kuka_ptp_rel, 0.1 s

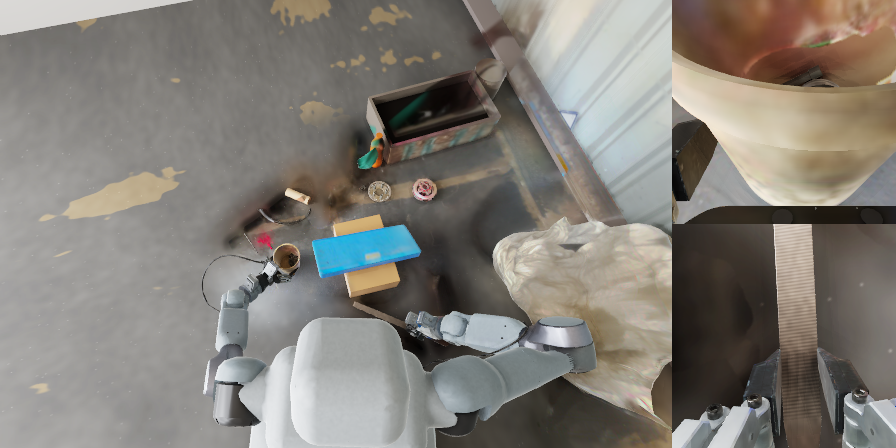R joints -16 27 -87 96 39 -9 -2, 232 -243 54, 14 36 -92, 93 -36 0, 24. L joints 59 -70 -28 -45 -3 -23 44, 488 235 50, 69 -58 -43, -64 -76 0, 94. Camera 21 14 1561, 39 2 -92, 3 -100 -1

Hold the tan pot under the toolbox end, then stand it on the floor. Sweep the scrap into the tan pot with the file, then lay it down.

R: PTP_REL {A1 -0.67, A2 1.28, A3 0.07, A4 -1.39, A5 0.62, A6 -0.15, A7 0.56}
R: GRIP(0.0)
L: PTP_REL {A1 -0.61, A2 -0.14, A3 0.12, A4 1.36, A5 0.15, A6 -0.81, A7 -0.03}
L: GRIP(52.9)
